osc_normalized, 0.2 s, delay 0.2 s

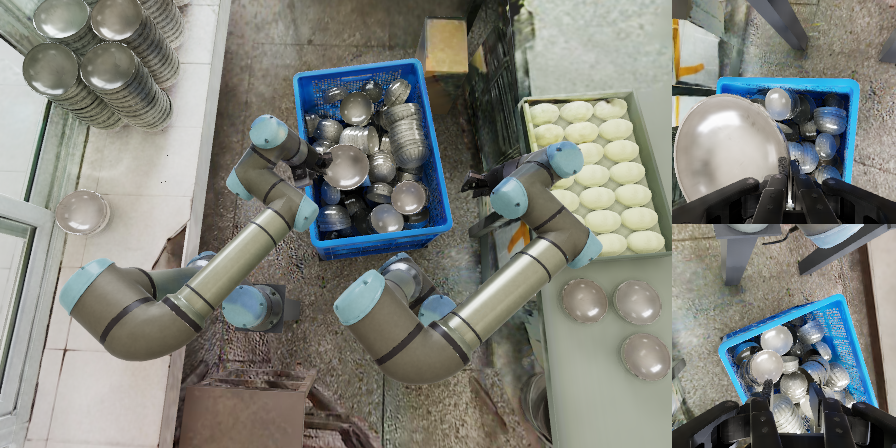R 347 -349 313, 8 32 -94, 22 92 33, 36. L 402 74 281, 8 -34 -94, -22 91 -35, 4. Camera -6 -14 1343, 23 3 -97, 5 -100 -2

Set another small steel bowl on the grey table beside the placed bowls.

[0.103, 0.218, -0.005, 0.000, -0.003, 0.084, 0.18, -0.004, -0.267, -0.001, -0.001, -0.003, -0.095, 1.00]
